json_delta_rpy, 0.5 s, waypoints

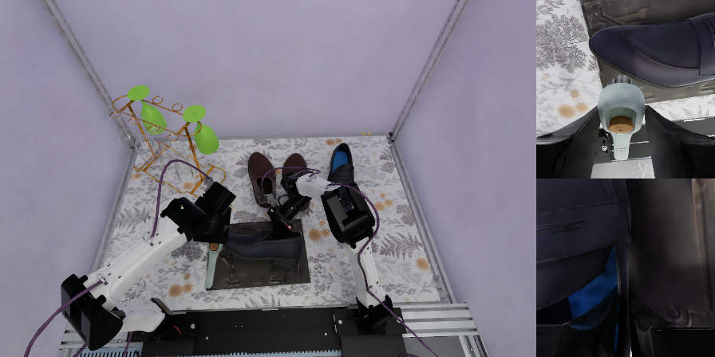R 259 -35 40, -49 69 -54, 58 -21 -79, 8. L 216 144 179, 39 -4 -92, -13 -99 -1, 43. Camera -123 -7 973, 56 -1 -83, -2 -100 0

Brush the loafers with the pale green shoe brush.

{"right": {"position": {"x": -4.9, "y": -3.7, "z": -6.4}, "rotation": {"roll": -1.8, "pitch": 0.3, "yaw": 1.6}, "grip": 0.00}, "left": {"position": {"x": -15.5, "y": -38.8, "z": -9.2}, "rotation": {"roll": -0.1, "pitch": 0.2, "yaw": 0.1}, "grip": 0.00}}
